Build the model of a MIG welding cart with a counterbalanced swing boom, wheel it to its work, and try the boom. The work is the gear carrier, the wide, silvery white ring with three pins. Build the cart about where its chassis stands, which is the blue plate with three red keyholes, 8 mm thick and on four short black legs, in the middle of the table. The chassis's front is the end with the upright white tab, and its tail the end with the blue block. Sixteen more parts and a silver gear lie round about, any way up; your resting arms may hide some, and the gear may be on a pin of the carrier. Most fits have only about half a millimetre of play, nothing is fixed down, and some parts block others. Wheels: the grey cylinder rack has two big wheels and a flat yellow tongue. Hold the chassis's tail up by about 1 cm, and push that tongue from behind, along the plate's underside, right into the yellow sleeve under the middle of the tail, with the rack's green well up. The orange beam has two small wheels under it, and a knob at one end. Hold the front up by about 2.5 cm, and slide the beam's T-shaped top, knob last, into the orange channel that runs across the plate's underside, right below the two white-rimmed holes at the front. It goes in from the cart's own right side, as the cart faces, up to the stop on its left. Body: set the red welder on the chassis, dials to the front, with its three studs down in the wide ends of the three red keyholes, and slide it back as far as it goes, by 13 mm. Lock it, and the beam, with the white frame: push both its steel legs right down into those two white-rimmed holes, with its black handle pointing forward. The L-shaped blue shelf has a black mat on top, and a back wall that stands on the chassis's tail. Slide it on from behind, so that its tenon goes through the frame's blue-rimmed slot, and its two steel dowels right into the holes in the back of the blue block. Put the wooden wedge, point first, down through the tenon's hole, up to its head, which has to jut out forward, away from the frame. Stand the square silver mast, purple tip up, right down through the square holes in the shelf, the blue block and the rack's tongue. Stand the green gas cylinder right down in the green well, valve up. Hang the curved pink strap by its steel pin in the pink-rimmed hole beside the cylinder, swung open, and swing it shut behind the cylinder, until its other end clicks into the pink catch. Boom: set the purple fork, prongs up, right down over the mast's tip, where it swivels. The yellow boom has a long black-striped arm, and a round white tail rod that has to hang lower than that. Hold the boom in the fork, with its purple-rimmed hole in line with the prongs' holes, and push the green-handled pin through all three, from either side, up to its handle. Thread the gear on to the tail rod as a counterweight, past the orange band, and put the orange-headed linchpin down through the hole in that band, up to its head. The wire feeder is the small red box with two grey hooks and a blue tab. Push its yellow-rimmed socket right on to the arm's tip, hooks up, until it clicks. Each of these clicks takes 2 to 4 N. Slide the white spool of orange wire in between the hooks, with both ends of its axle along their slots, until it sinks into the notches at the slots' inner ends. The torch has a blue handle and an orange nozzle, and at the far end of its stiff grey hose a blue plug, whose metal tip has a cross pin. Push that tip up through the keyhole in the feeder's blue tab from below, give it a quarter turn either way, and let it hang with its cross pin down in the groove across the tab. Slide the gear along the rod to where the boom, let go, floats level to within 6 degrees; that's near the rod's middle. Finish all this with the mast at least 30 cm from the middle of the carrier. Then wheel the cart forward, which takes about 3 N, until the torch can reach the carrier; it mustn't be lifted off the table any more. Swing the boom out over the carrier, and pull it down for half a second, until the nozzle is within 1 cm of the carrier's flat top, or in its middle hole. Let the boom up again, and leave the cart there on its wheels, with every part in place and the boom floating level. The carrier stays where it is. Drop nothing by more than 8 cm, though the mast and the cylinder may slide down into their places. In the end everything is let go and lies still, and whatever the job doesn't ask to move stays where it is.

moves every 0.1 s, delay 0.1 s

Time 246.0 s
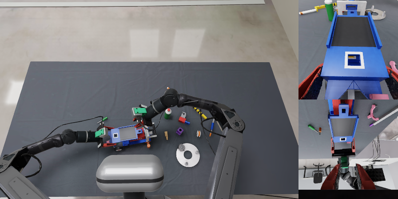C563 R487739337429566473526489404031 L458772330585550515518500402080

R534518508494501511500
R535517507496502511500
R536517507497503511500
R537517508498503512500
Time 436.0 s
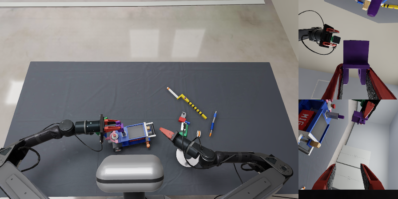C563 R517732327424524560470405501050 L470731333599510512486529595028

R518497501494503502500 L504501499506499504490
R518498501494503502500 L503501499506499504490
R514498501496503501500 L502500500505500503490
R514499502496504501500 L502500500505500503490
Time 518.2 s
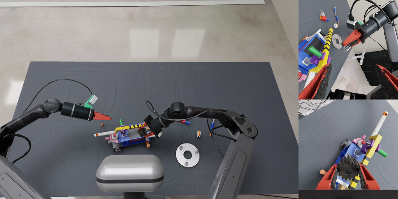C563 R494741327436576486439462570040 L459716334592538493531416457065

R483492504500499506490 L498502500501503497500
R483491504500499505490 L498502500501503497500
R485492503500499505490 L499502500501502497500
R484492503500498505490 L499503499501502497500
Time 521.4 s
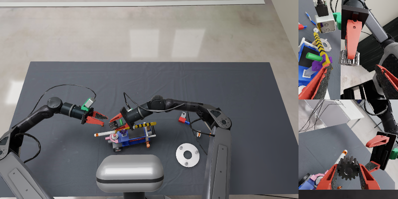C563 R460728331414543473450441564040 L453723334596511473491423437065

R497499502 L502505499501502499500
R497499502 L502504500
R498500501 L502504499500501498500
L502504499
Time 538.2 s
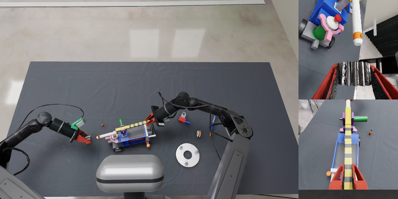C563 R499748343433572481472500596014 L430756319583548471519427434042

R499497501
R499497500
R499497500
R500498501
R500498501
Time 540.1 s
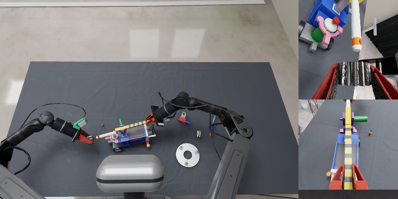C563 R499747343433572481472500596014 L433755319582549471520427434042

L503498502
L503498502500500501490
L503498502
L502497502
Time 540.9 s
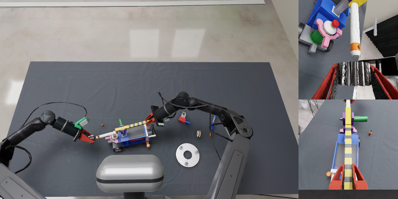C563 R499747343433572481472500596014 L434754320582549470520427435042

L503498502
L503498502
L502498502500500501490
L502498502
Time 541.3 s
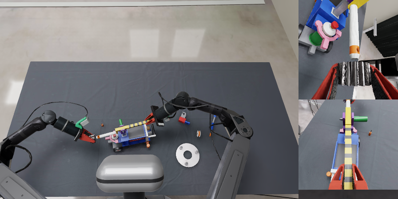C563 R499747343433572481472500596014 L435754320582549470520427435042

L501498501
hold
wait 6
L501499500
hold
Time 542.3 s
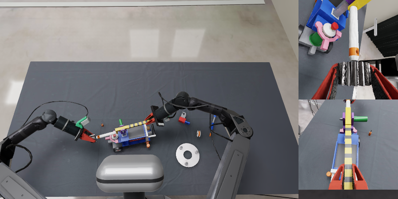C563 R499747343433572481472500596014 L436753320581550470521427435042

L502499501
L502500502
L503500501
L503500501
L502500501
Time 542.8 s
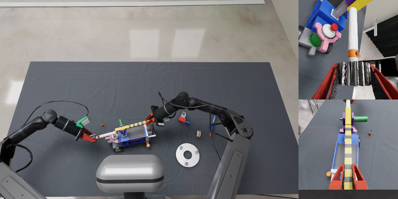C563 R499747343433572481472500596014 L436753321581550470521427435042

L503500501
L504500501
L504500501
L504500501
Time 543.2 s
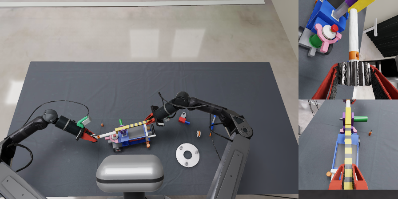C563 R499747343433572481472500596014 L437753321582550470521427435042

L504500501
L504499501
L503499501
L503500500
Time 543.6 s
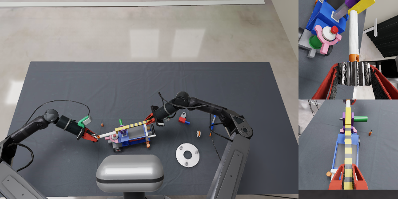C563 R499747343433572481472500596014 L438753321582550470521427435042

L503500500
L503500500
L504500501
L504500501
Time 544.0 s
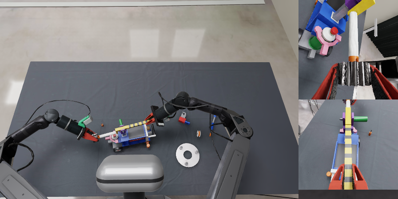C563 R499747343433572481472500596014 L439753322582550471521427435042

L504500501
L503500501
L503500500
hold
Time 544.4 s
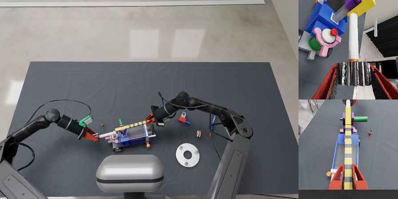C563 R499747343433572481472500596014 L440753322582550470521427435042

hold
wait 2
L505500501
L509500502
L512500503
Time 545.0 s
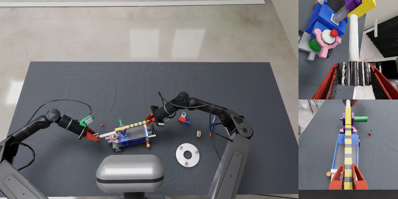C563 R499747343433572481472500596014 L441753322582550471521427435042

L513500503
L512500503
L509500502
L508500502
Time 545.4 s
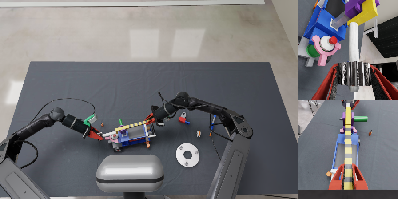C563 R499747343433572481472500596014 L445753323582550471521427435042

L508500502
L508500503
L508500502
L507500502
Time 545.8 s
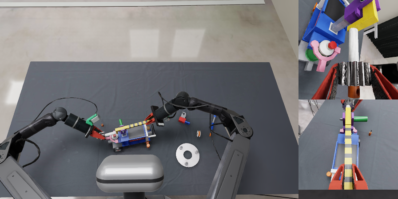C563 R499747343433572481472500596014 L448753324581550470521427435042

L504500502
L504500501
L504500502
L505500502
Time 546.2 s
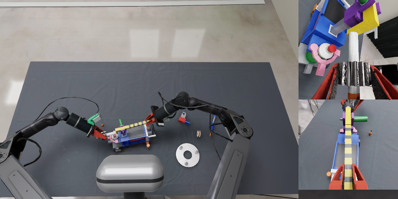C563 R499747343433572481472500596014 L449753324581550470521427435042

L505500502
L504500502
L504500502
L503500502
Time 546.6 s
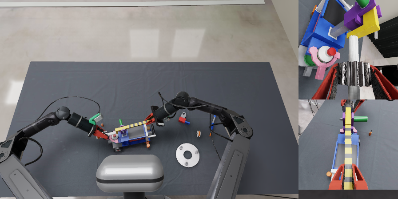C563 R499747343433572481472500596014 L451753325581550470521427435042

L503500501
L502500501
L502500501
L503500501
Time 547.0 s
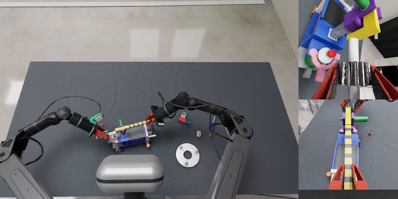C563 R499747343433572481472500596014 L452753325581550470521427435042

L503500501
L503500501
L503500501
L503500501
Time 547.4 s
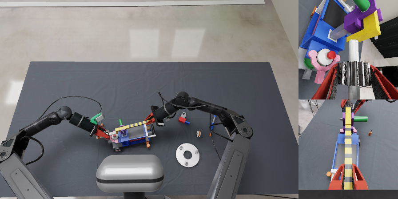C563 R499747343433572481472500596014 L453754326581550470521427435042

L503500501
L503500502
L503500501
L502500501
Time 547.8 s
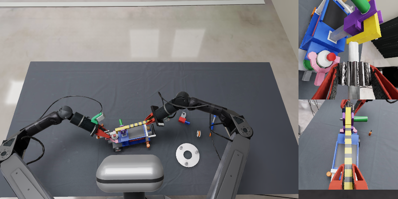C563 R499747343433572481472500596014 L454754326581550470521427434042

hold
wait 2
L501500501500500500524
L500500500500500500524
L500500500500500500521
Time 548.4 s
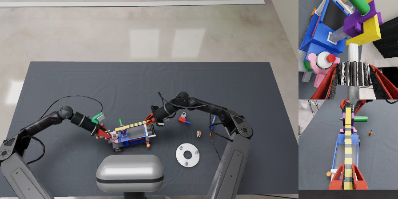C563 R499747343433572481472499596014 L454753326582550470520427435052

L499502500
L499502500
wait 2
L494496502
L489491504
L484481506
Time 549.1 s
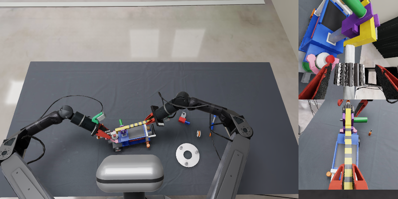C563 R499747343433572481472500596014 L454752326582549470520427435065

L479475508
L482464508501499500478
L487457506501499500478
L493459504502500500482
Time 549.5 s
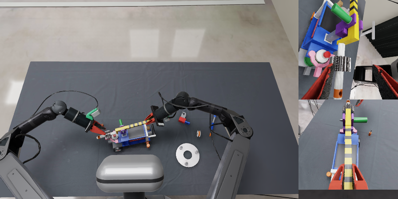C563 R499747343433571481472500596014 L449744328582549469520426435056

L496465502502500500493
L498480500
L498492500
L498498499
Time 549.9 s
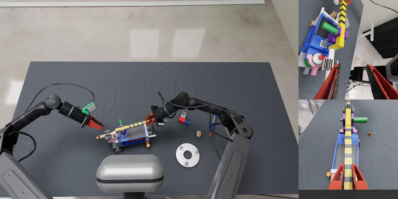C563 R499747343433571481472500596014 L448731329582549471520428434038

L498499498
L498500498
hold
hold
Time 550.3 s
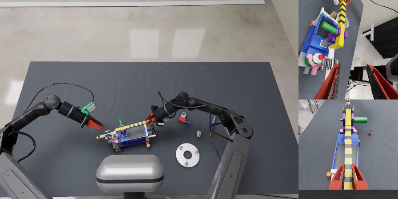C563 R499747343433571481472500596014 L448731329582550471520428434038

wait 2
L500500501
L500502502501500499500
L500504505502500497500
L501508508503500495500
L500512511503500493500
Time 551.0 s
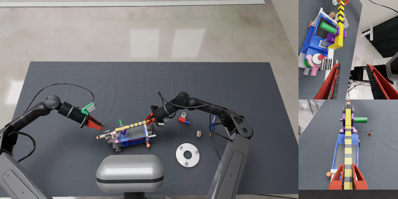C563 R499747343433571481472500596014 L447731329583548471518429432038

L501515513504500492500
L501518514505499491500
L502520515507498490500
L500524517507497490500
